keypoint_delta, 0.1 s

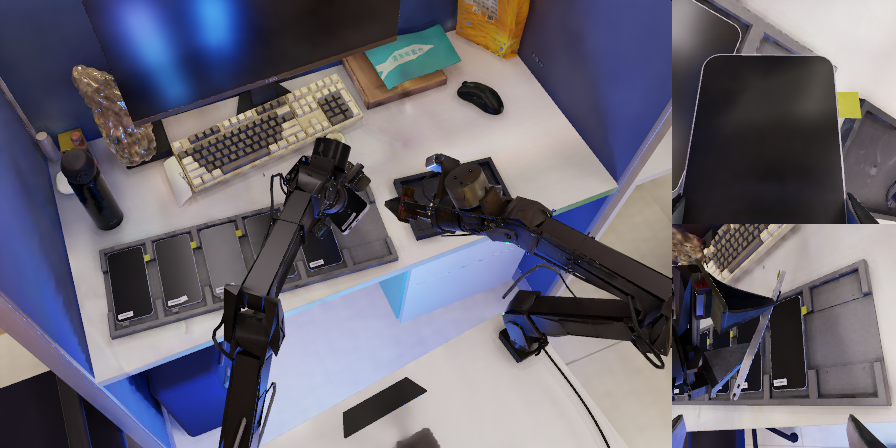R 120 993 630, -64 59 49, 74 64 20, 82. L 3 1076 693, 20 88 44, 65 -45 61, 76. Camera 1209, -1 86 52, 100 1 0

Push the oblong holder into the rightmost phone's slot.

R514509497501493512520478539 L517513501466510501471485526
